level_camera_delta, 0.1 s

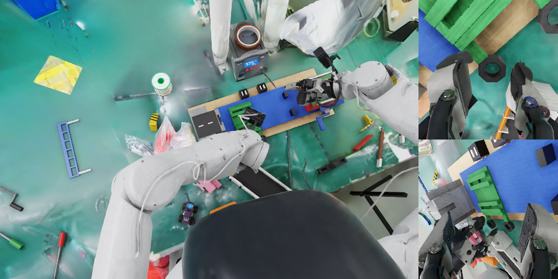R 274 900 362, -67 72 19, 70 70 -17, 70. L 121 1007 205, 9 97 25, 91 2 -41, 37. Camera 1044, 0 98 22, 100 0 0

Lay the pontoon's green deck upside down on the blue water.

R500500500500500500500 L500500500500500500503
